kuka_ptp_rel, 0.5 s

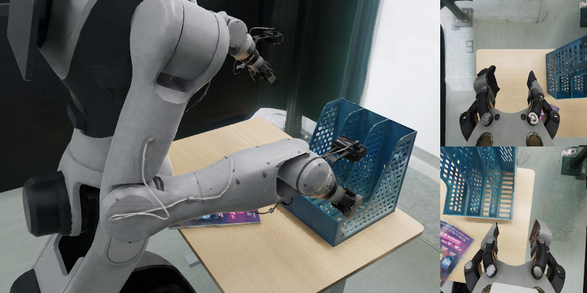R joints -108 -87 108 -122 -77 -19 50, 363 -317 181, 72 8 -68, 11 -99 0, 69. L joints 70 -88 -76 -109 91 14 -78, 507 173 286, 67 0 -74, 1 -100 1, 62. Camera -245 -775 762, 43 73 -52, 86 -51 0

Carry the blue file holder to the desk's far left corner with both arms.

R: PTP_REL {A1 3.71, A2 -1.49, A3 -3.45, A4 8.33, A5 -5.45, A6 3.62, A7 -4.39}
R: GRIP(53.9)
L: PTP_REL {A1 -6.44, A2 -14.05, A3 12.32, A4 16.16, A5 12.82, A6 13.78, A7 1.50}
L: GRIP(53.3)
